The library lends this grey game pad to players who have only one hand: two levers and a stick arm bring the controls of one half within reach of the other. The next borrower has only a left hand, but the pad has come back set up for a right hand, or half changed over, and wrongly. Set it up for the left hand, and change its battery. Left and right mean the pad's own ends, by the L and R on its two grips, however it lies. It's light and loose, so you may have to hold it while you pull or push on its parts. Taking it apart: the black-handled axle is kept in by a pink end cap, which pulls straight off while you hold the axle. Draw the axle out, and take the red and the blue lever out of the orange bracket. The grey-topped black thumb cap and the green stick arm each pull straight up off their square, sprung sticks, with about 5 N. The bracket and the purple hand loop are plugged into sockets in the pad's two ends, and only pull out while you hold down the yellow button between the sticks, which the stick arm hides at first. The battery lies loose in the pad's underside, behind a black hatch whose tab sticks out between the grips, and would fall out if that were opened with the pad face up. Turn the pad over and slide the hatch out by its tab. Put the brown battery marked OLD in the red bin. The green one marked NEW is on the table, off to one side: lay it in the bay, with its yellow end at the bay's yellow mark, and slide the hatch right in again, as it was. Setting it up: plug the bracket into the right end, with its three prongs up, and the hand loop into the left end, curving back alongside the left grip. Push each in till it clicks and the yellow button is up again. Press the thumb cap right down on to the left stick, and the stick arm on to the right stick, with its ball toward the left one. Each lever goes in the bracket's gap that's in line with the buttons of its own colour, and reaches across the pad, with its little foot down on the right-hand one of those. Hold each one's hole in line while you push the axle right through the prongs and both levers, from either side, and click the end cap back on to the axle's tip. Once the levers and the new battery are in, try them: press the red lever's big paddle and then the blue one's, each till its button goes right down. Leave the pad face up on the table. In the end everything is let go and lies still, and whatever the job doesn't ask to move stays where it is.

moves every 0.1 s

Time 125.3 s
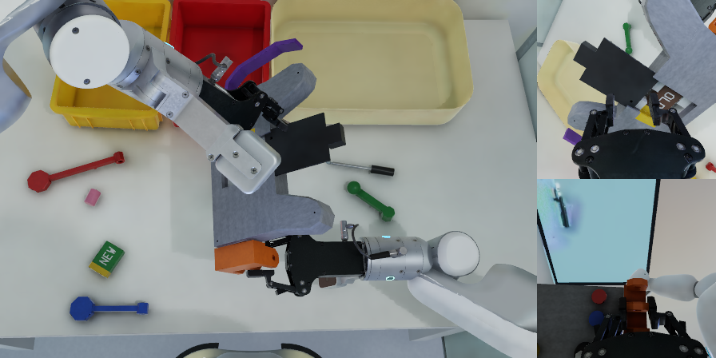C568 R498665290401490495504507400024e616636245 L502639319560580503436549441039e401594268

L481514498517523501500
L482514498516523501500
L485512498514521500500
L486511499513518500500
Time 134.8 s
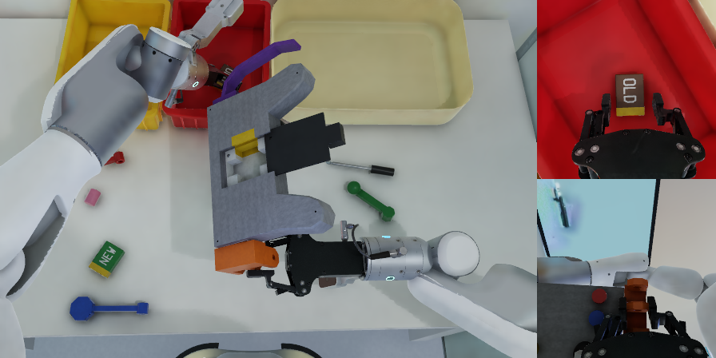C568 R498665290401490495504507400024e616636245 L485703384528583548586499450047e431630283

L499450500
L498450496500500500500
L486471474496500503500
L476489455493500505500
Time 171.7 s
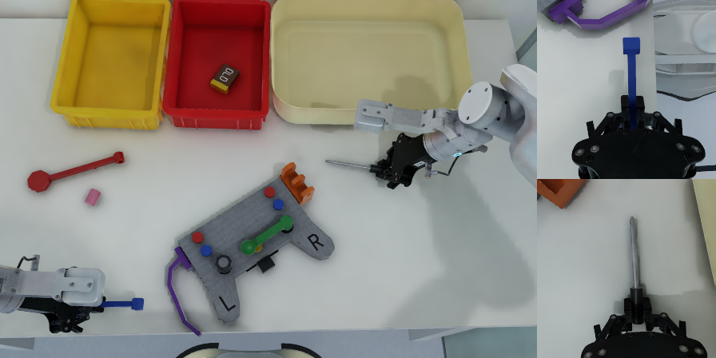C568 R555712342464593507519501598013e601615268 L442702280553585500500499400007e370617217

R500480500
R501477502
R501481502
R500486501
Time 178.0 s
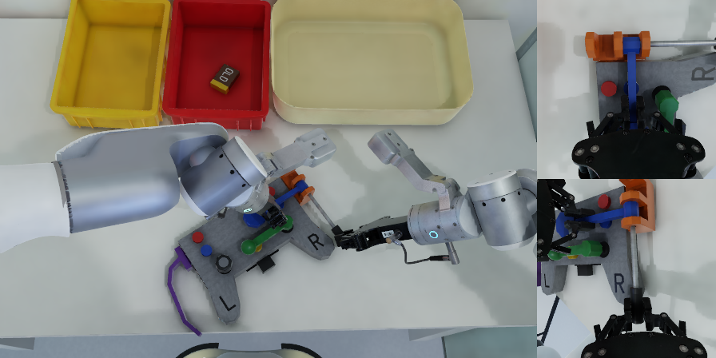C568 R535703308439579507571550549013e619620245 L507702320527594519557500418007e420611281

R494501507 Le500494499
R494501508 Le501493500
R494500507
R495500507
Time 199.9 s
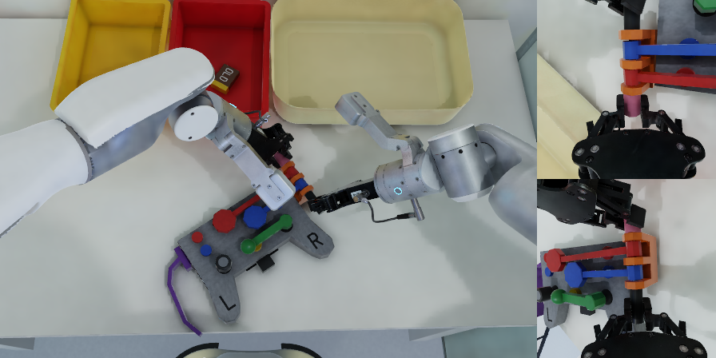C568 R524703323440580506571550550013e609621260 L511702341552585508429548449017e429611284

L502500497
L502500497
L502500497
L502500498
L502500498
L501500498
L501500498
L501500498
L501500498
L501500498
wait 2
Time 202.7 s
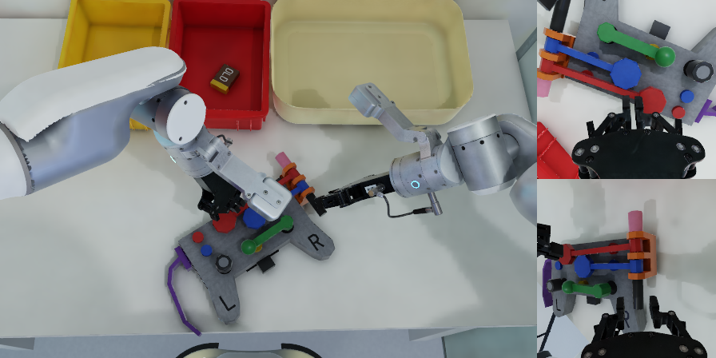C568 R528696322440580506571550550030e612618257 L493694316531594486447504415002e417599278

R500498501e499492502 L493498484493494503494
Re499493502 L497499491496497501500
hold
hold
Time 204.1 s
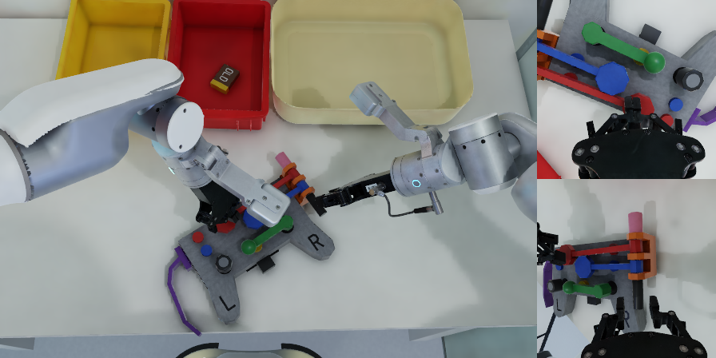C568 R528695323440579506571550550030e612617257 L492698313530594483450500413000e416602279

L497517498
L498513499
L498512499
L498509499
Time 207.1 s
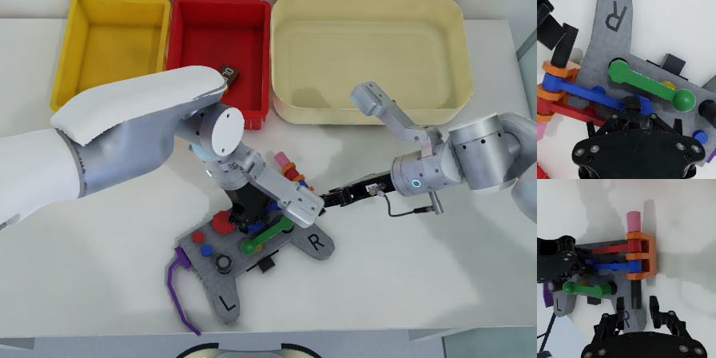C568 R528695323439579506571550550030e612617257 L503702314530594482450500413000e426606283

L498505499
L498505499
L498505500
L498505500
L498505499
L498505499
L498505499
L498505499
L498505499
L498504499
L498505499
L498505499
L498505499
L498505499
L498504499
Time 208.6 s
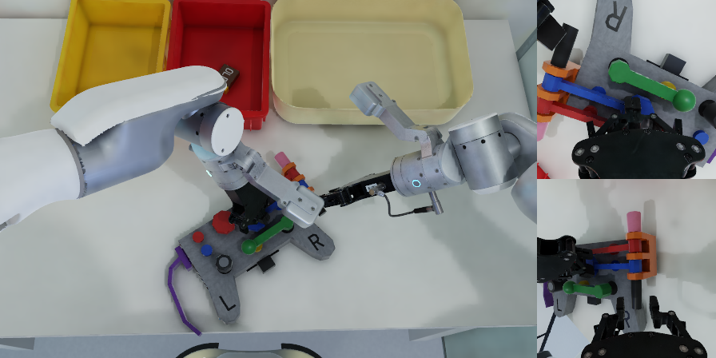C568 R528695323439579506571550550030e612617257 L503702314531594482450500413000e426606283

R512490500 L499489500
R525481500 L499475501
R528480502 L491466502
R523483502 L483466503
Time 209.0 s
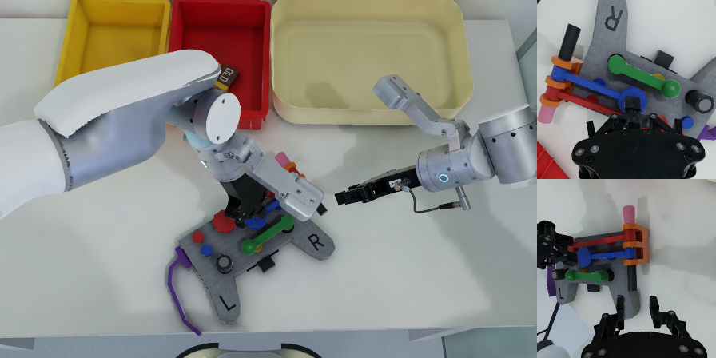C568 R536689322439579505570551550030e615614253 L501693314530594482450499413000e424601281

R517487501 L477475502
R514490502 L477483501
R508495501 L480489500
R504498501e500491500 L483493501
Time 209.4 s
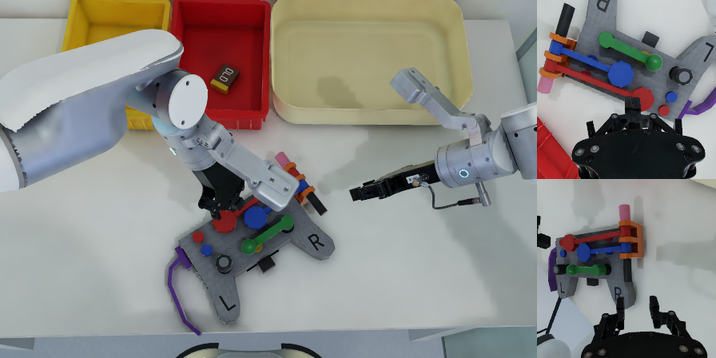C568 R540686323439579506570550550030e616613251 L493686315530594482450500413000e417597278

Re499492501 L490497500
L496499500
hold
hold
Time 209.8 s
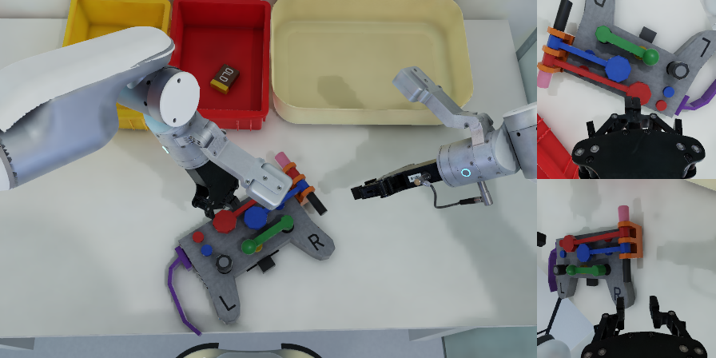C568 R540685323439579506571550550030e616611251 L492685315530594483450500413000e416596277

L498501500
L498501500
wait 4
R500500500500500500531 L500500500500500500540
R500500500500500500531 L500500500500500500540
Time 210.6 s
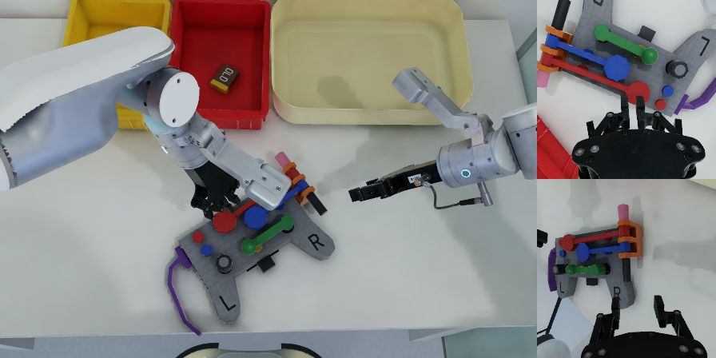C568 R541686323439579506571550550048e616611251 L491685315530594482450499413018e416596277

R500500500500500500520 L500500500500500500540
L500500500500500500532
L500500500500500500519
L500500500500500500509
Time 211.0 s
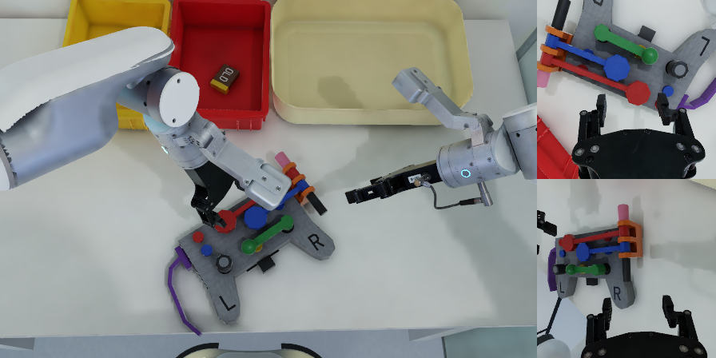C568 R541686323439579506571550550060e616611251 L491685315530594482450499413058e416596277

hold
hold
hold
hold
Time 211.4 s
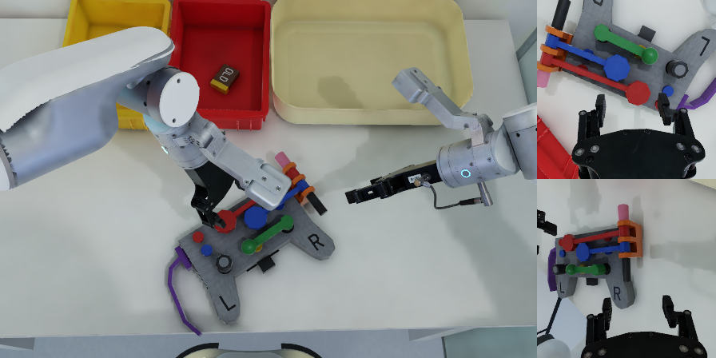C568 R541686323439579506571550550060e616611251 L491685315530594482450499413058e416596277

hold
hold
hold
hold
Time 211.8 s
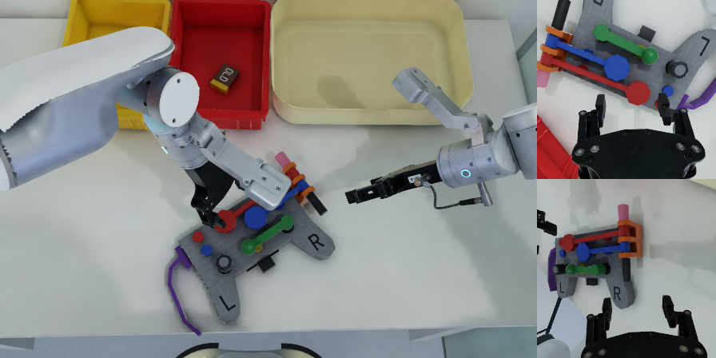C568 R541686323439579506571550550060e616611251 L491685315530594482450499413058e416596277

hold
hold
hold
hold
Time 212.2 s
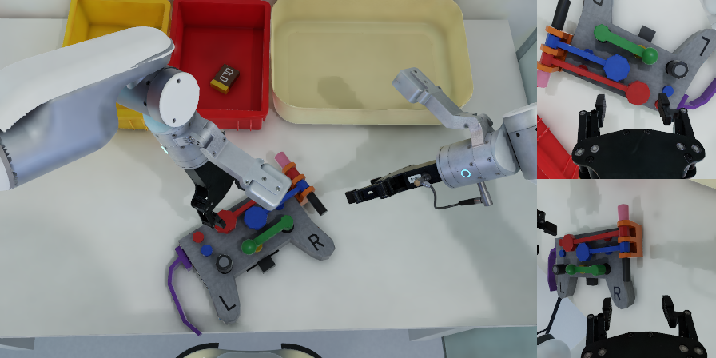C568 R541686323439579506571550550060e616611251 L491685315530594482450499413058e416596277

done
